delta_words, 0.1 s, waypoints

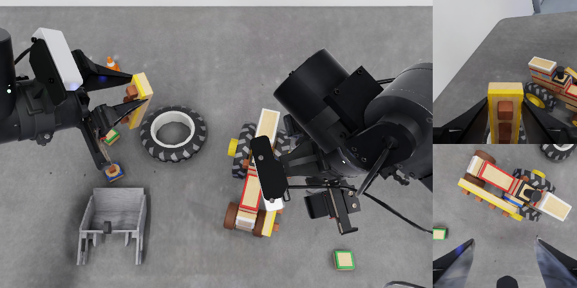R 123 453 236, -7 94 34, -23 -35 91, 57. L -103 390 311, 73 41 54, 43 34 -84, 31. Camera 716, 1 86 51, 100 -1 0

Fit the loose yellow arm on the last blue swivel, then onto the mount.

R left 6 down 6 away 4 tipaway 3 ccw 16 tipright 10 open 1 L right 0 tipaway 0 close 31
